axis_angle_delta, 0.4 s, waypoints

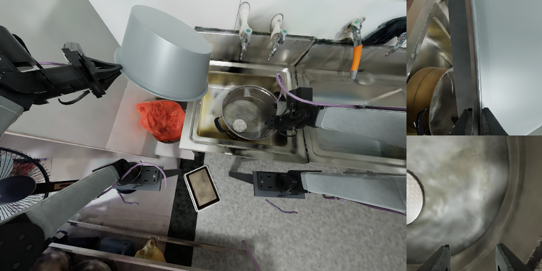R 271 -305 5, 27 -2 -96, -8 -100 0, 31. L 313 287 272, 67 -66 -34, 21 -27 94, 4. Camera 43 17 542, 27 2 -96, 5 -100 -1

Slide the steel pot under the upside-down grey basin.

right position: -0.6 -0.1 -0.4; rotation: 0.06 0.96 -0.28 1.5; gripper: 3.1
left position: 0.1 0.1 -0.1; rotation: 0.53 0.56 0.63 0.6; gripper: 0.0
